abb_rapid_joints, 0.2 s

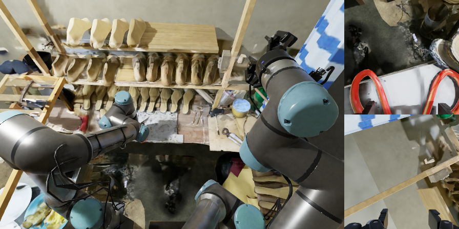R joints 54 -136 100 -121 -61 -75, 372 -252 690, 93 -8 -35, -28 47 -84, 59. L joints 64 -78 125 -136 -90 -8, 468 225 33, 0 0 -100, 31 95 0, 88. Camera -91 -33 1047, 56 4 -83, 4 -100 -1
T_ROB_R: MoveAbsJ [53.7,-136.0,100.1,-120.6,-60.7,-75.5], vmax, fine, tool0;
T_ROB_R: g_MoveTo 59.3;
T_ROB_L: MoveAbsJ [64.4,-78.3,124.7,-136.2,-90.3,-7.5], vmax, fine, tool0;
T_ROB_L: g_MoveTo 87.6;

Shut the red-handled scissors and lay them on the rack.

T_ROB_R: g_MoveTo 59.5;
T_ROB_L: MoveAbsJ [64.6,-77.7,124.8,-137.0,-90.3,-7.5], vmax, fine, tool0;
